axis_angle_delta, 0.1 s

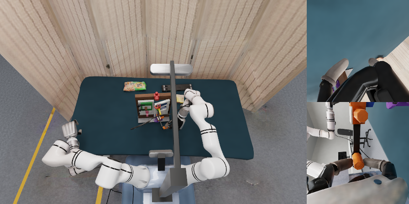R 321 -49 151, -46 87 -17, 6 -16 -98, 18, tips 14 96 115, 4 117 149, -8 78 94, -25 82 77, -43 76 77. L 325 535 175, 55 -35 -76, 82 41 41, 34, tips 20 93 120, 44 123 143, 34 75 79, 51 74 70, 61 80 51. Camera -129 49 1255, 51 -2 -86, -2 -100 0

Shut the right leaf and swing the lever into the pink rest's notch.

right position: 0.5 0.4 0.0; rotation: 0.27 -0.67 -0.69 0.2; gripper: 0.0; thumb: 0.0 0.0 0.0; index: 0.0 0.0 0.0; little: 0.0 0.0 0.0
left position: 0.0 0.0 0.0; gripper: 4.0; thumb: 0.0 0.0 -0.1; index: 0.0 -0.1 0.0
